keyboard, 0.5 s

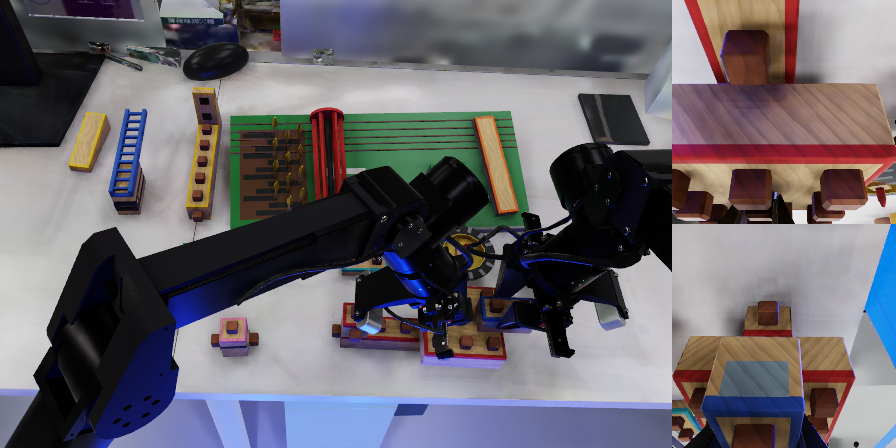R 227 609 309, -32 95 -2, -3 -3 -100, 31. L 181 622 310, 52 85 -5, 4 3 100, 13. Camera 700, 4 82 57, 100 -5 0

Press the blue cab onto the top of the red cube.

R> a1 r13 i2 x31 L> d2 r8 w1 i1 l1 x13
